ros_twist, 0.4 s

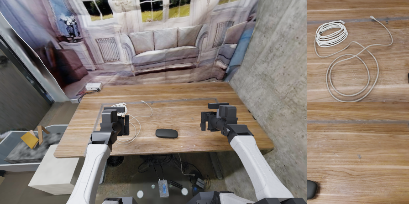R 346 -261 212, 76 2 -64, 1 -100 -2, 74. L 339 228 228, 77 -4 -64, -6 -100 -1, 63. Camera -60 62 841, 70 -2 -71, -5 -100 -2

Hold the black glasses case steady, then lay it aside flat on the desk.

right_twist: {linear: {x: 0.031, y: 0.008, z: -0.055}, angular: {x: 0.07, y: -0.15, z: 0.44}}
right_gripper: {position: 0.074}
left_twist: {linear: {x: -0.014, y: -0.123, z: -0.039}, angular: {x: 0.00, y: 0.00, z: -0.20}}
left_gripper: {position: 0.032}
